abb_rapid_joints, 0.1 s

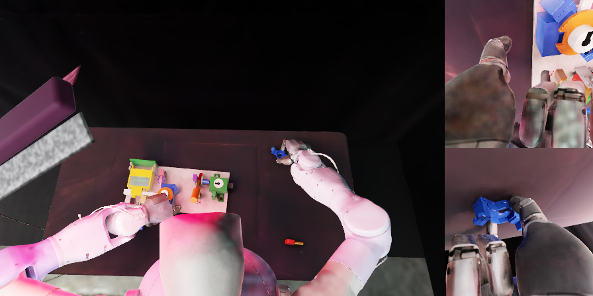R joints 83 -47 -23 66 -68 -10 -16, 563 -293 10, 13 24 -96, -88 48 0, 35, tips -53 -67 200, -50 -112 201, -28 -74 101, -8 -76 93, 11 -84 84. L joints 86 -71 -24 121 -148 2 5, 330 168 74, 26 7 -96, 57 -82 10, 65, tips -56 58 198, -55 136 198, -28 79 96, -7 80 91, 12 87 82. Camera 74 -35 1201, 41 -1 -91, -3 -100 0
T_ROB_R: MoveAbsJ [83.1,-46.6,-23.3,65.9,-68.0,-9.7,-15.7], vmax, fine, tool0;
T_ROB_R: g_MoveTo 35.5;
T_ROB_R: Set_thumb [-53.1,-66.7,200.0];
T_ROB_R: Set_index [-49.9,-111.9,200.7];
T_ROB_R: Set_middle [-28.2,-74.5,100.9];
T_ROB_R: Set_ring [-8.4,-76.1,92.7];
T_ROB_R: Set_little [11.2,-84.0,83.8];
T_ROB_L: MoveAbsJ [86.0,-71.1,-24.3,120.5,-148.3,1.8,4.6], vmax, fine, tool0;
T_ROB_L: g_MoveTo 65.2;
T_ROB_L: Set_thumb [-56.3,58.2,197.6];
T_ROB_L: Set_index [-55.2,136.0,197.7];
T_ROB_L: Set_middle [-27.7,78.8,96.3];
T_ROB_L: Set_ring [-6.9,80.3,90.8];
T_ROB_L: Set_little [12.4,86.7,82.1];

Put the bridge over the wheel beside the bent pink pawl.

T_ROB_R: MoveAbsJ [84.6,-48.3,-23.4,69.1,-68.5,-9.4,-16.7], vmax, fine, tool0;
T_ROB_R: g_MoveTo 0.0;
T_ROB_R: Set_ring [-8.4,-75.9,92.8];
T_ROB_L: MoveAbsJ [88.3,-73.1,-22.0,121.8,-139.5,5.4,7.5], vmax, fine, tool0;
T_ROB_L: g_MoveTo 70.9;
T_ROB_L: Set_thumb [-56.7,57.2,197.6];
T_ROB_L: Set_index [-55.6,137.1,197.7];
